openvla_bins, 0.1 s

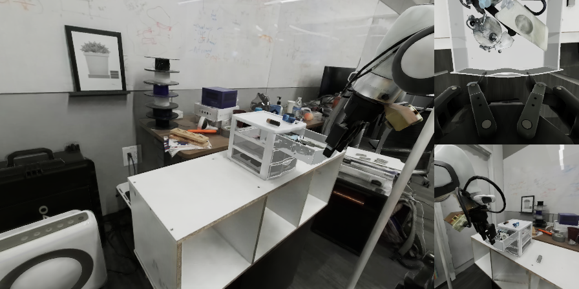R 323 19 586, -21 79 58, 80 -20 57, 64. Camera 359, 8 -92 -38

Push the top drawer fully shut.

121 124 137 131 127 130 183
